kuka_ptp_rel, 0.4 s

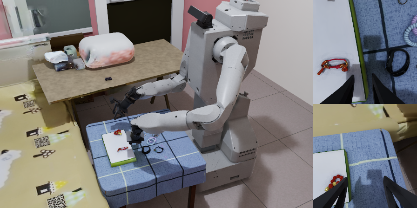R joints -12 -8 24 97 -53 -50 -59, 640 -112 131, 65 -14 -74, -18 -98 2, 58. L joints 65 47 -93 -86 15 18 51, 590 146 86, 2 -36 -93, -98 19 -9, 28. Camera 948 1490 1322, -29 -77 -56, -94 35 0

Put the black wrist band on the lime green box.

R: PTP_REL {A1 3.66, A2 0.70, A3 -6.15, A4 3.36, A5 7.62, A6 5.55, A7 -0.39}
R: GRIP(58.5)
L: PTP_REL {A1 -0.37, A2 -2.03, A3 -2.23, A4 -2.22, A5 -12.38, A6 0.13, A7 7.94}
L: GRIP(33.2)
